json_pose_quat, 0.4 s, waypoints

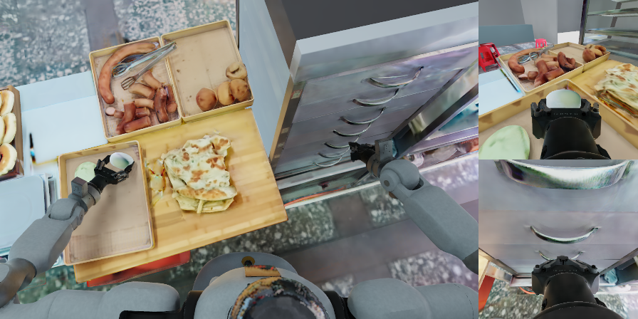R 518 -350 113, 63 15 -76, 24 -97 0, 0. L 487 470 53, 79 -37 -49, -42 -91 1, 77. Camera 91 46 1241, 31 0 -95, -1 -100 0
{"right": {"position": [0.518, -0.350, 0.113], "rotation": [0.040, -0.931, -0.113, -0.345], "gripper": 0.000}, "left": {"position": [0.487, 0.470, 0.053], "rotation": [0.111, 0.843, -0.185, 0.493], "gripper": 0.077}}

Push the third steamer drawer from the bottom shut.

{"left": {"position": [0.485, 0.477, 0.049], "rotation": [0.104, 0.846, -0.183, 0.490], "gripper": 0.100}}
